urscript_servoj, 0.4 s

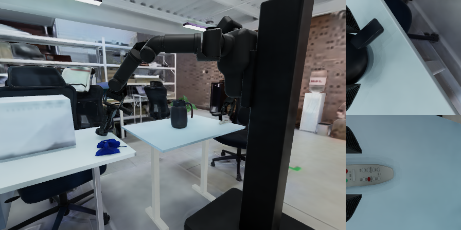R joints 14 -73 9 -96 -10 -9 66, 315 -349 60, -4 52 -85, 100 8 0, 59. L joints 84 133 25 -49 -3 -18 -25, 499 608 36, 21 30 -93, -82 57 0, 73. Camera -569 879 354, 78 -59 -20, -60 -80 0
servoj([0.2495, -1.2660, 0.1597, -1.6708, -0.1784, -0.1653, 1.1484]) # right
rq_move(117) # right
servoj([1.4684, 2.3285, 0.4292, -0.8490, -0.0551, -0.3179, -0.4413]) # left
rq_move(82) # left

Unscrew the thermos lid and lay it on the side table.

servoj([0.2215, -1.2604, 0.1764, -1.6456, -0.1500, -0.1963, 1.1731]) # right
rq_move(114) # right
servoj([1.5475, 2.3607, 0.4481, -0.7254, -0.0309, -0.3751, -0.4130]) # left
rq_move(124) # left
